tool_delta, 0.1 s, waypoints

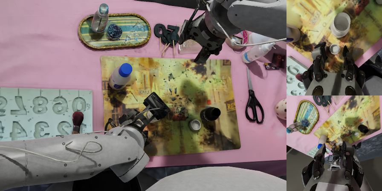R 303 620 285, 2 100 3, 83 0 -56, 51. L 222 828 112, 37 85 37, 70 0 -71, 51. Camera 849, 27 93 23, 96 -28 0

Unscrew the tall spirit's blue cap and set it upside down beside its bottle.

R486488503500500500501 L498501488500501500502
